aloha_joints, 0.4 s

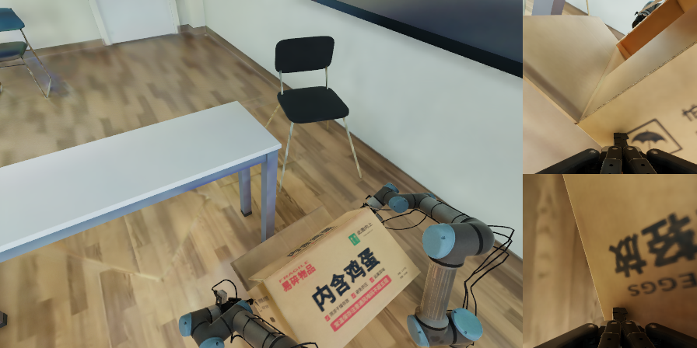R joints 64 -67 96 -93 -45 -40, 609 -291 154, 4 77 -63, -7 64 77, 0. L joints 100 -67 109 -116 -152 -100, 526 344 146, 3 -89 -45, -87 -24 43, 0. Camera 30 570 1442, 63 -36 -69, -50 -87 0
[1.752, -1.169, 1.906, -2.016, -2.651, -1.741, 0.00, 1.112, -1.167, 1.670, -1.632, -0.781, -0.697, 0.00]

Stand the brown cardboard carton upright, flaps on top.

[1.748, -1.197, 1.847, -1.935, -2.655, -1.740, 0.00, 1.125, -1.178, 1.603, -1.561, -0.773, -0.686, 0.00]
